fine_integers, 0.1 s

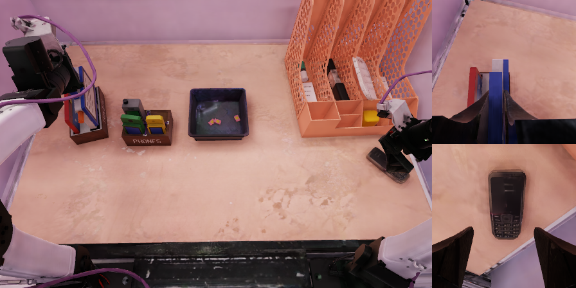R 277 -471 60, 20 17 -96, 64 -77 0, 75. L 469 383 175, 87 22 -43, 26 -97 3, 14. Camera -24 18 701, 48 -1 -88, -1 -100 0
27697,-47089,5976,-28432,-10333,-3798,7501,46947,38290,17527,-25382,-3549,-16058,1395

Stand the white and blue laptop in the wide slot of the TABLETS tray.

27705,-47078,5972,-28425,-10328,-3807,7480,47251,38200,15984,-25445,-3636,-15813,0
